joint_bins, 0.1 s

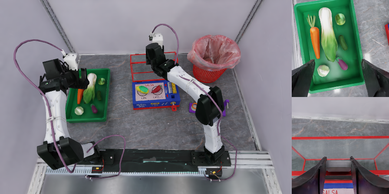R joints 38 118 108 -16 31 13, 501 -10 243, 92 8 -38, 8 -100 0, 40. L joints 19 72 76 -46 18 17, 327 365 258, 76 -9 -64, -13 -99 -1, 81. Camera -159 7 949, 49 3 -87, 1 -100 -3

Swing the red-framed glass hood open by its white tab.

127 130 130 128 127 128 92 128 128 128 128 128 128 255
